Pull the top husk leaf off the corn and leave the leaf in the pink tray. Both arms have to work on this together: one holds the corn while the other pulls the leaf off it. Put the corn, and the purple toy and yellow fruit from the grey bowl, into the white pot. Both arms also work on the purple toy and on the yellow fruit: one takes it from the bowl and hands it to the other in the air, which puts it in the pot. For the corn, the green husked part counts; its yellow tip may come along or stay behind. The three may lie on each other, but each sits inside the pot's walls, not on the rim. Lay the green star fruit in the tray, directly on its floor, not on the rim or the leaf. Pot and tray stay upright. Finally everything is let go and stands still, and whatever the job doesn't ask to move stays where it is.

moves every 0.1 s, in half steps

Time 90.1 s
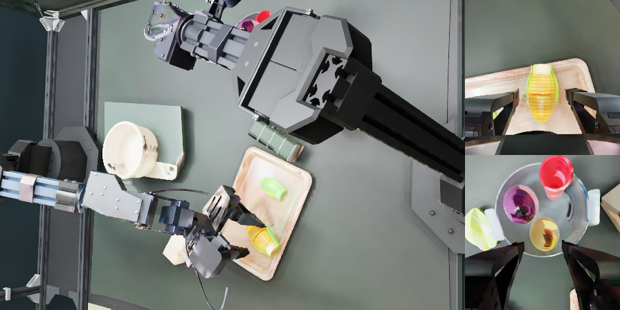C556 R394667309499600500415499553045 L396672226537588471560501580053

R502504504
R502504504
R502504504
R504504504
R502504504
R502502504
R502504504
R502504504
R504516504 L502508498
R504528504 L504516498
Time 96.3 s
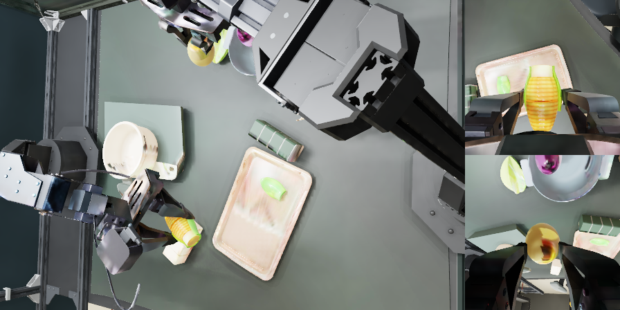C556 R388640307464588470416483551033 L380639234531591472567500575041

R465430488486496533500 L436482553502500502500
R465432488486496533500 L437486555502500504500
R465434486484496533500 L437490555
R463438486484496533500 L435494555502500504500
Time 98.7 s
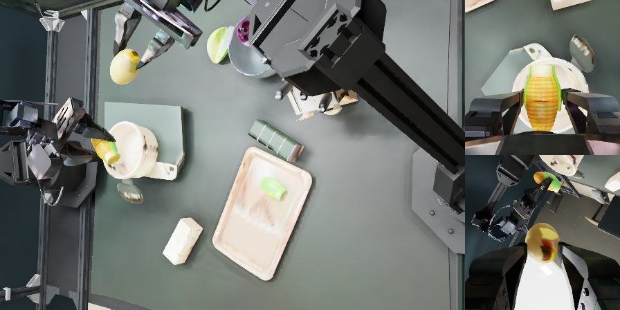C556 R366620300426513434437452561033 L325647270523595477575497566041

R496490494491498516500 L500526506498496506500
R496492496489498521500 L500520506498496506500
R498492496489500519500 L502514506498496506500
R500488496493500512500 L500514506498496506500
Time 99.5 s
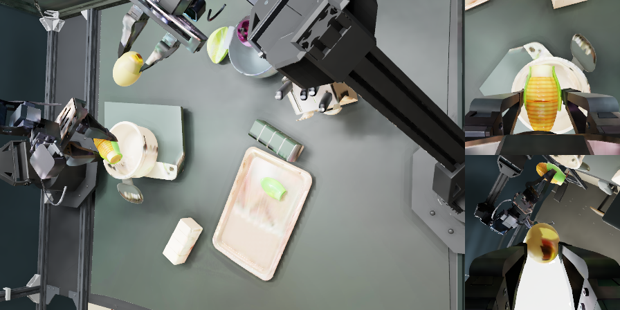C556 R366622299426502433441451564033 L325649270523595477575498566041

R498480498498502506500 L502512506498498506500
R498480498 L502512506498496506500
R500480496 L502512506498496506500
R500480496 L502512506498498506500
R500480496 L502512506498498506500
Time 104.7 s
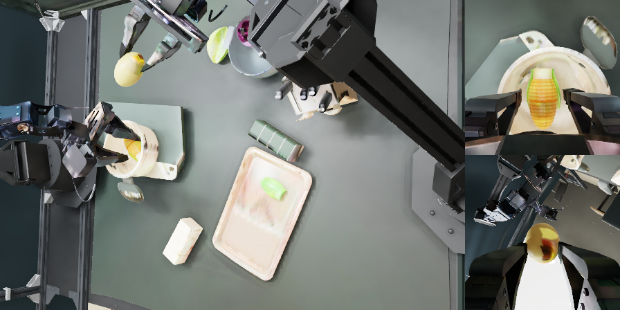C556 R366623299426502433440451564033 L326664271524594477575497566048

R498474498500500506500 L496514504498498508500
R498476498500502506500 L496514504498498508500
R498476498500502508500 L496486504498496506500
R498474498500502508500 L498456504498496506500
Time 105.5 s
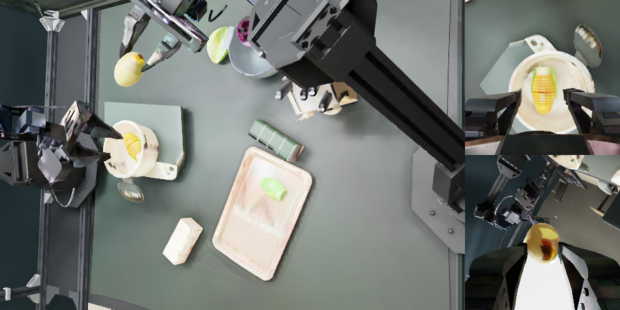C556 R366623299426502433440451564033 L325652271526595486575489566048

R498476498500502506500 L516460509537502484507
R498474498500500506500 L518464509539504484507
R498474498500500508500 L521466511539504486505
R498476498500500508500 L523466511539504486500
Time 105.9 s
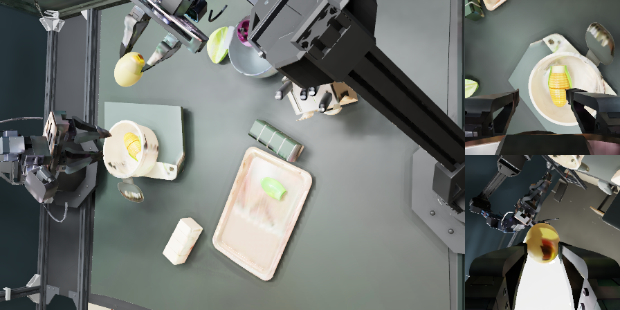C556 R366623299426502432440451564033 L326644272537593507574466559054

R498476498500502506500 L527466513541504484500
R498474498500502508500 L529464515541504484500
R498474498500502508500 L531466515541504484500
R498474498500500506500 L533466514541502484500
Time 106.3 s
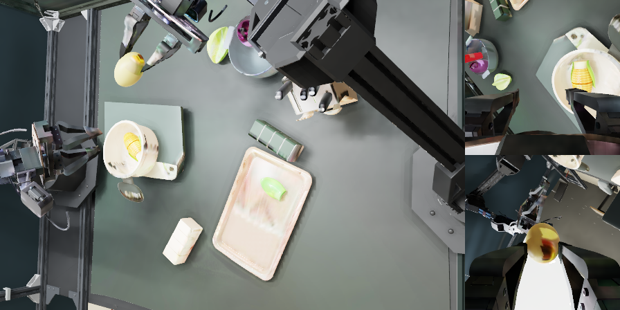C556 R366623299426502432440451564033 L330637273548584527570445547054

R498476498500502506500 L535468516543502484500
R498474498500502506500 L535470516543502486500
R498476498500502506500 L537474516543502486500
R500474498500500508500 L537476518543502486500
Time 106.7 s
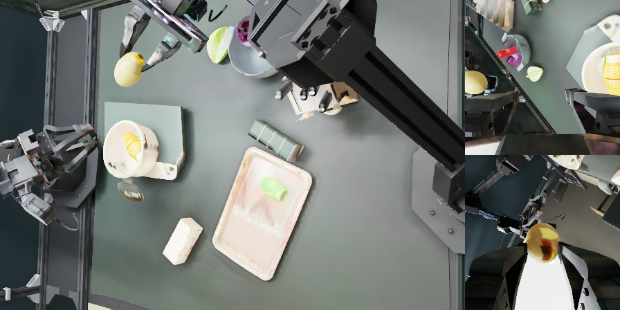C556 R366623299426502433440451564033 L335630275558569544563428530054

R500474498500500508500 L539478518543504486500
R500474498500500506500 L537480520543502486500
R498474498500502506500 L539482520545502486500
R498476498500502506500 L539484518545502486500
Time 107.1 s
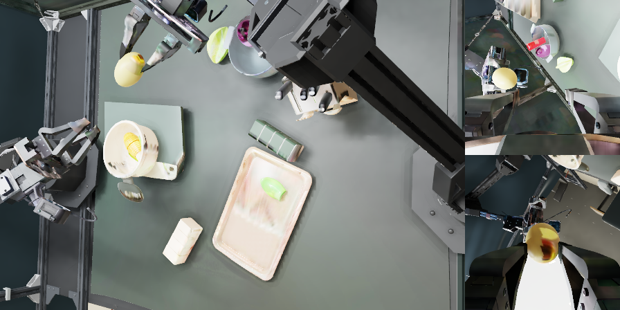C556 R366623299426502432440451564033 L341625278565550557555417510054

R498474498500502508500 L541486520545502486500
R498474498500502508500 L541486520543502484500
R498474498500500506500 L541490522543504484500
R498474498500500506500 L539492526543502484500
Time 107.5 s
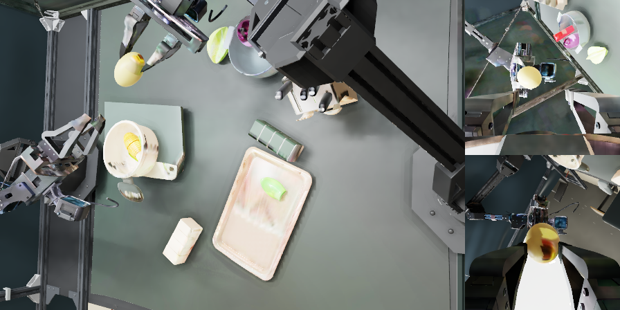C556 R366623299426502432440451564033 L347621281572527564545411487054

R498476498500502506500 L537496530543500484500
R498474498500502508500 L535500528541500486500
R498474498500502508500 L527502521530500491500
R498474498500502506500 L523506519520500497500
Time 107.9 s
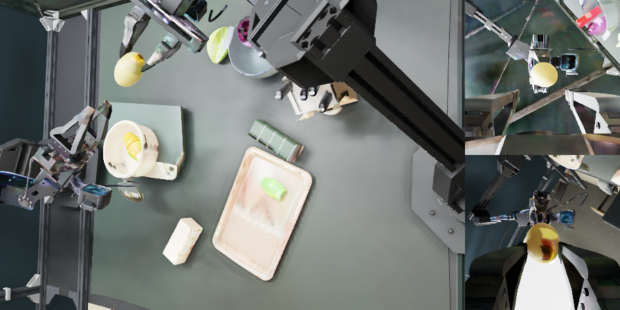C556 R366623299426502433440451564033 L351620285574507567537412469054

R498474498500500506500 L521508517512500499500
R500474498500500508500 L519510519508498500500
R500474498500500506500 L519512519506498500500
R498474498500502506500 L519512517
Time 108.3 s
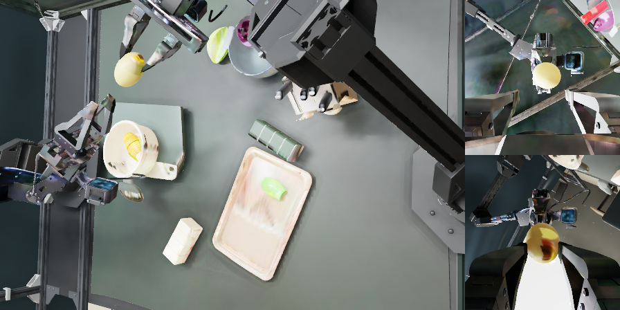C556 R366623299426502432440451564033 L353620287574504567536413465054

R498476498500502506500 L519510517506498500500
R498474498500502508500 L517508513
R498474498500502508500 L513506511
R498474498500500506500 L510506508
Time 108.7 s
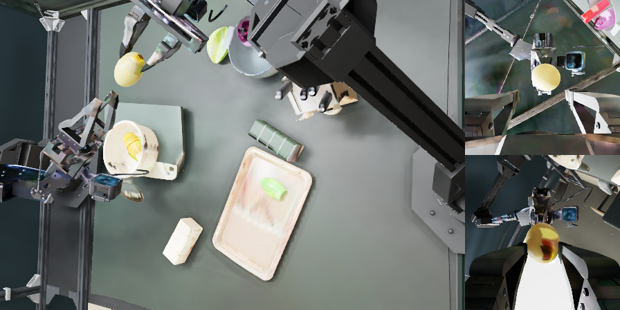C556 R366623299426502433440451564033 L354620288575503567536414463054

R498474498500500506500 L510504508
R498474498500502506500 L510506508
R498474498500502508500 L510506508
R498474498500502508500 L508504508
R498474498500500506500 L508504508
R498474498500500506500 L508504508
R498474498500502506500 L508504508
R498474498500502508500 L508504508
R498474498500502508500 L508504508
R498474498500500506500 L506502506
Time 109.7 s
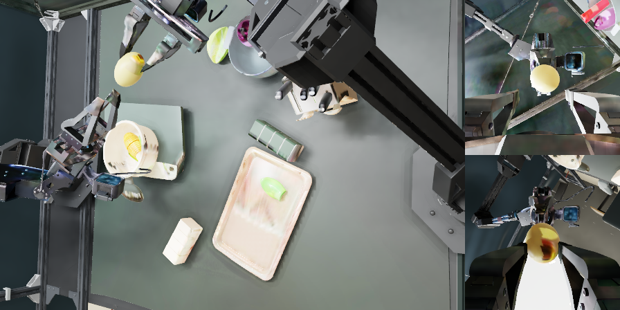C556 R366623299426502433440451564033 L355621289574502567536414463054

R498474498500500506500 L504502504
R498476498500502506500
R498474498500502508500
R498474498500502508500
R498474498500500506500
R498474498500500506500 L513506513
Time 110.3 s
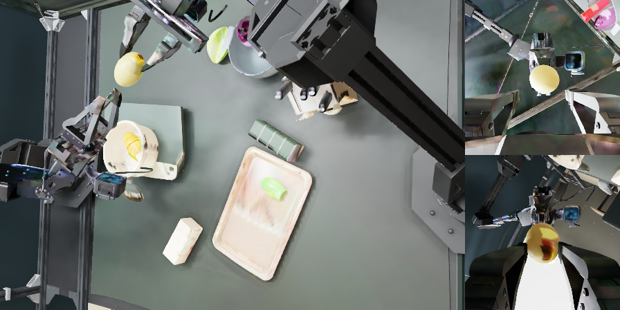C556 R366623299426502433440451564033 L356621289574502567536414463054

R498476498500502506500 L523510521500500498500
R498474498500502508500 L527510527
R498474498500502508500 L519508517500500498500
R498474498500500506500 L517506511
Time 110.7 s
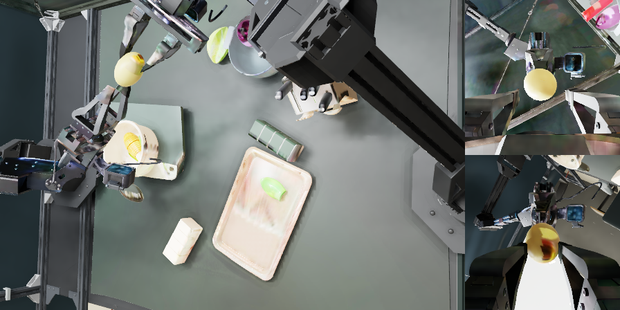C556 R366623299426502433440451564033 L359623293573501568535414464054

R498474498500500506500 L514506509
R498474498500502506500 L515506511500500498500
R498474498500502508500 L513504511
R498474498500502508500 L512504509
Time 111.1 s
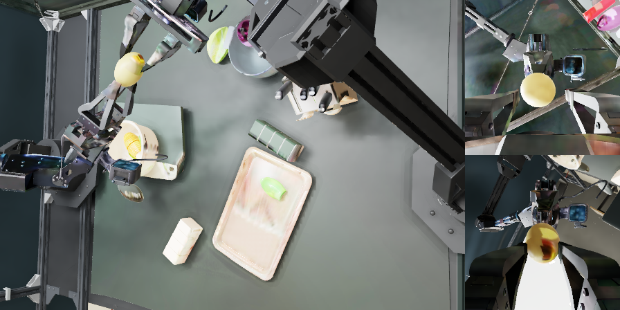C556 R366623299426502433440451564033 L362624295573501568534413464054

R498474498500502506500 L512504509
R498474498500500506500 L512504507
R500474498500500508500 L506502506
R500474496500500508500
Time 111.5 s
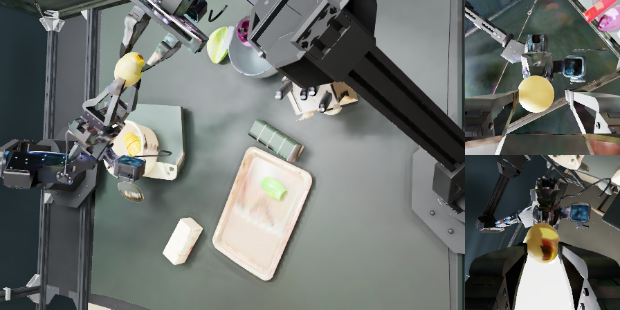C556 R366623299426502433440451564033 L364624297573500568534413464054

R498474498500502506500
R498476498500502506500
R498476498500502506500
R500474498500500508500
R500474498500500508500
R500474498500500506500
R498474498500502506500
R498476498500502506500
R498476498500502506500
R498474498500502508500
R498474498500500508500
R500474498500500506500 L504492498
R500474498500500506500 L506484498
R498476498500502506500 L504486498
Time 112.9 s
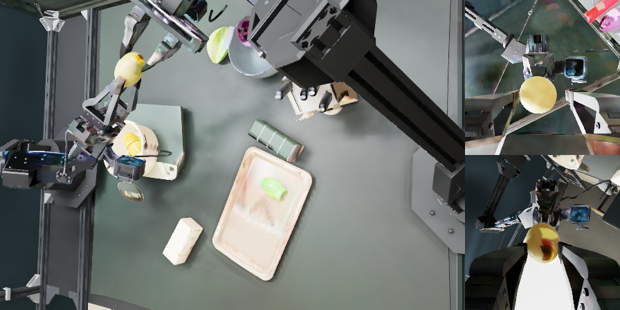C556 R366623299426502432440451564033 L364624297573501568534413464054

R498476498500502508500 L502490498
R498474498500502508500 L500494496
R498474498500502506500 L500494498
R498474498500500506500 L500496496
R500474498500500506500 L500496498
R498476498500500506500 L500496496
R498476498500500508500 L500496498
R498474498500502508500 L500496498
R498474498500502508500 L500496498
R498474498500502506500 L500496496
R498474498500502506500 L500496496
R498474498500502506500 L500496498
R498474498500500508500 L506496502
R500474498500500508500 L510494506
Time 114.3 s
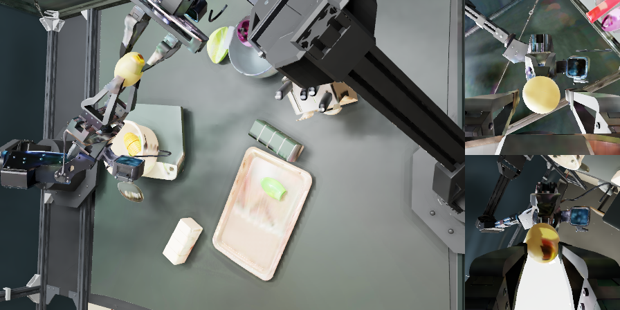C556 R366623299426502433440451564033 L365623297573501568534413464054

R500474498500500508500 L510498508
R498474498500502506500 L511502512
R498474498500502506500 L513502511502500500500
R498474498500502506500 L513504511
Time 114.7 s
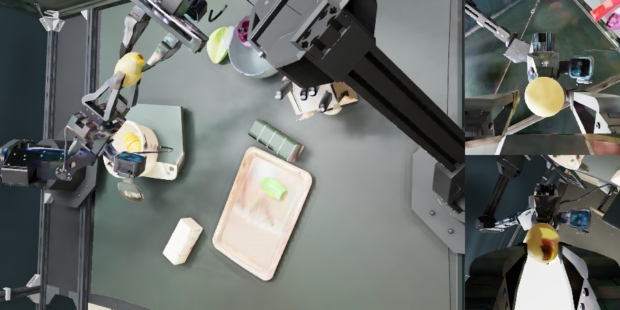C556 R366623299426502433440451564033 L367622299573500568533413464054

R498474498500500508500 L508504508
R498474498500500508500 L504506506
R498474498500502506500 L504506502500500500495
R498474498500502506500 L502504500500500500495
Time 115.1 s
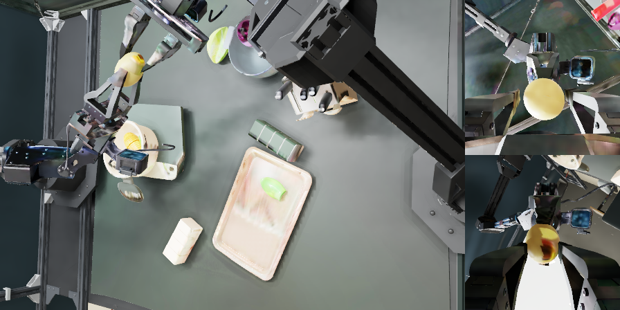C556 R366623299426502433440451564033 L367622299573499568533413464051

R498476498500500506500 L502506502500500500490
R498474498500500508500 L502504502500500500490
R498474498500502508500 L500504502500500500490
R498474498500502506500 L500504502500500500490
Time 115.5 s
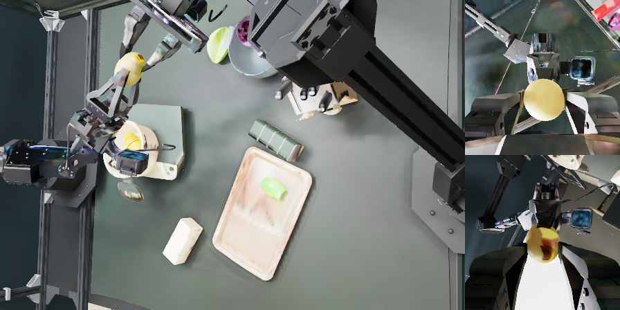C556 R366623299426502433440451564033 L368622299574499568533413463038

R498474498500502506500 L500504502500500502490
R498474498500500506500 L500504500500500502490
R500476498500500506500 L500502500500500500490
R500474498500500506500 L500502500500500500495
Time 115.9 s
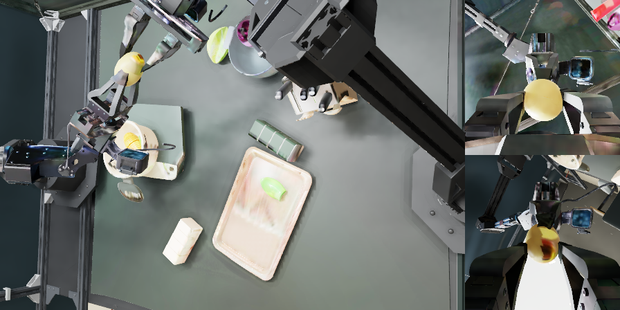C556 R366623299426502433440451564033 L367622300573500568533413464033

R498476498500502506500 L500502500500500500495
R498474498500502506500 L500502500500500500495
R498474498500500506500 L500502500500500500505
R500474498500500508500
R498474498500502508500
R498474496500500506500
R498476498500502506500
R498474498500502506500
R498474496500500508500
R498474496500500508500
R498474496500500506500
R498474496500500506500
R498474496500500508500
R498474496500500508500
R498474496500500506500
R498474496500500506500
R498474496500500508518
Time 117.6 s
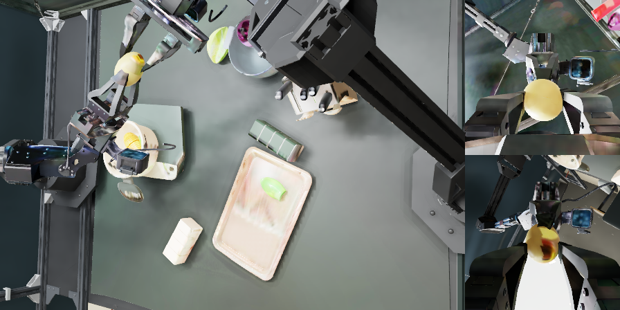C556 R366623299426502433440451564035 L368622300573499568533413464033

R498474496500500508518
R498474496500500506511
R498474496500502506500
R498474496500502508500
R498476496500500506500
R498476496500500506500
R498476496500500506500
R498474496500500506500
R498474496500500506500
R498474496500500508500
R521474517500500508500 L483502485498500504500
